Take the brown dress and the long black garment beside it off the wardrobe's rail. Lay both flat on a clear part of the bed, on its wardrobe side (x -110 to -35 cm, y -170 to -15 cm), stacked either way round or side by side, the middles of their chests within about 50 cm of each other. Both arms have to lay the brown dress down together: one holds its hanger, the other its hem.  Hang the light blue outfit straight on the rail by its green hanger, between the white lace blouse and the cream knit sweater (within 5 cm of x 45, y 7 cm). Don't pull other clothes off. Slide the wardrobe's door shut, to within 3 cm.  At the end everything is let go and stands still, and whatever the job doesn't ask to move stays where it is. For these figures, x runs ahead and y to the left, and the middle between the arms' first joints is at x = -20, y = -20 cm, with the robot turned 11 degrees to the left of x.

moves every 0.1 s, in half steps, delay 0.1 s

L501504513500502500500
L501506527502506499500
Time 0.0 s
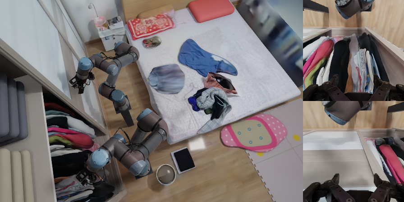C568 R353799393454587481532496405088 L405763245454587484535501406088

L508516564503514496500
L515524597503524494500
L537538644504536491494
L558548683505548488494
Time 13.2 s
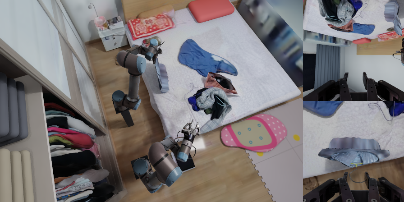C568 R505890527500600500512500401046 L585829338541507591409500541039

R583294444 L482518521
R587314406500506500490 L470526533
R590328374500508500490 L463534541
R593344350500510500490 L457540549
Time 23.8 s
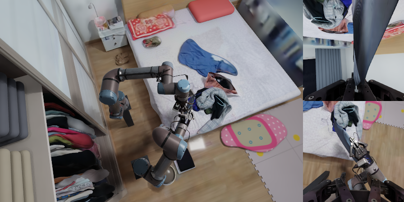C568 R549797351511599488552483416056 L585844371545507589411491546005

R331438278425428496500 L602450317495530496495
R320454275427452509495 L606448308495532496495
R311466276429468517500 L609446305495532496495
R301476281436484524500 L609446302495532496495
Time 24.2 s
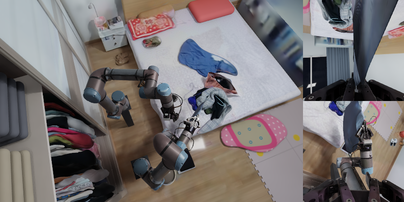C568 R530789325523591464574460447051 L597838350556507583418493556005

R291484289440496529500 L609446302495532496495
R279490300445508533495 L610444299495534496495
R270492310450516537500 L610444299497534495495
R259494325453524540494 L609442302497534495495
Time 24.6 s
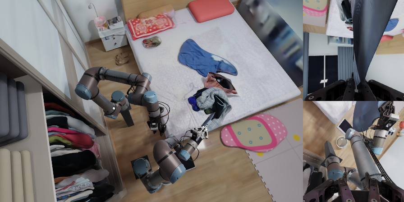C568 R502787296514579441581457461049 L612831324568507573427496568005

R249496337457530542494 L609444305497532495495
R238496355463536544493 L597450325497528495495
R232496368466540546500 L586454342496526497495
R224494386471544546494 L567464378496520497495
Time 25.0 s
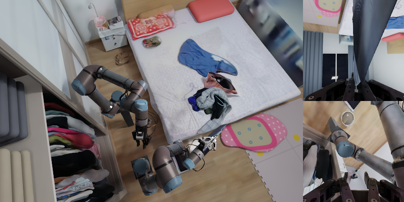C568 R472786276492568427583464457043 L625825302577507563436498577005

R218492401473546547500 L550472408499516498495
R213486420476546548495 L531482441499510498495
R209482433479548548500 L519490464
R207478450483548548495 L510494481
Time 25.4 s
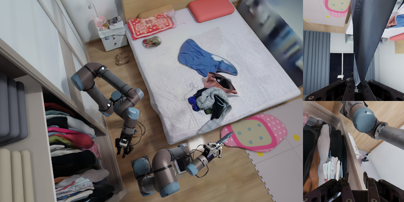C568 R439785264466555424580475445038 L630822291581506559441499581005

R205474463486550549500 L504498491
R205468479491550549495 L502500495
R203466489492552548500
R205462497495552544495
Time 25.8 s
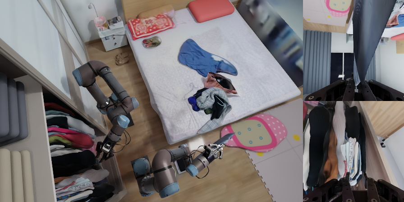C568 R404782259441542431571487431035 L631821290581506558442500581005

R206460501497552540500
R207460491499550535495
R208458482498548529500
R216462470496540525495
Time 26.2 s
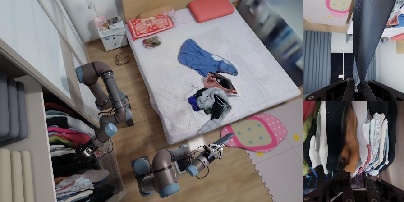C568 R369777258422530445556496417031 L631821290581506558442500581005

R225466466494536522500
R249476473494528522494
R272484481493524520500
R308490492495520519500
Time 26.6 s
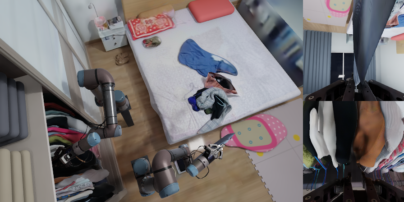C568 R337774253412521457544499410027 L631821290581506558442500581005

R337494499495516516500
R377498505496512514500
R410498507496510509500
R444500506497506506500
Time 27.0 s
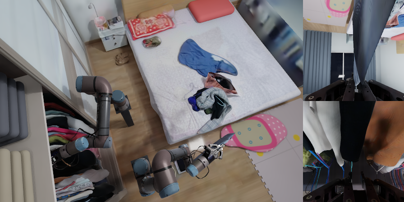C568 R319773253409514462538500408024 L631821290581506558442500581005

R466498505
R483498503
R492498502
R496498500
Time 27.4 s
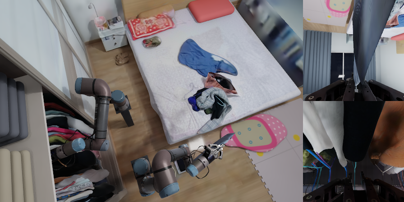C568 R315773254408513463537500407024 L631821290581506558442500581005

hold
hold
hold
hold
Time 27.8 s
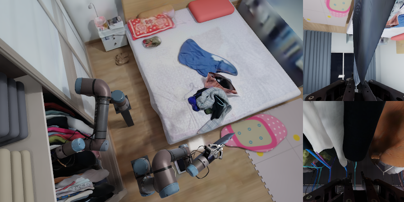C568 R314773254408512463537500407024 L631821290581506558442500581005

hold
R496500500
R489500497
R473500492
R458502487
R436502480
R419502474
